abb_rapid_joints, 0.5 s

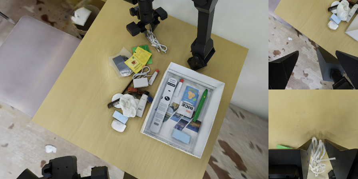R joints -61 110 68 -62 -6 20, 265 -378 20, -23 16 -96, -56 -83 0, 24. L joints 49 79 83 -83 9 40, 235 239 223, 13 -20 -97, -83 -56 0, 86. Camera 140 68 774, 9 -21 -97, -91 -41 0
T_ROB_R: MoveAbsJ [-61.0,110.4,67.6,-62.5,-5.7,19.9], vmax, fine, tool0;
T_ROB_R: g_MoveTo 24.4;
T_ROB_L: MoveAbsJ [48.8,78.8,82.7,-83.3,9.3,39.6], vmax, fine, tool0;
T_ROB_L: g_MoveTo 85.8;

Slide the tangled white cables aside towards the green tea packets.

T_ROB_R: MoveAbsJ [-56.7,120.6,82.7,-68.2,-1.4,4.1], vmax, fine, tool0;
T_ROB_R: g_MoveTo 40.8;
T_ROB_L: g_MoveTo 86.0;
